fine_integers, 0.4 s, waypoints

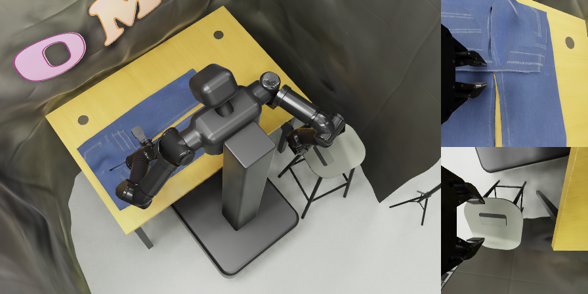R -189 -403 66, -8 -55 -83, -9 -83 55, 72. L 303 289 42, 42 10 -90, 1 -99 -10, 35. Camera -658 515 2400, 29 -22 -93, -60 -80 0
-18907,-40307,6595,25519,-1416,-656,7195,30255,28897,4246,-29678,263,-6534,3476

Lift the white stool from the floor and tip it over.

-20967,-36554,-4605,20823,-1896,-1174,7112,28644,28974,13598,-29642,314,-6505,3596
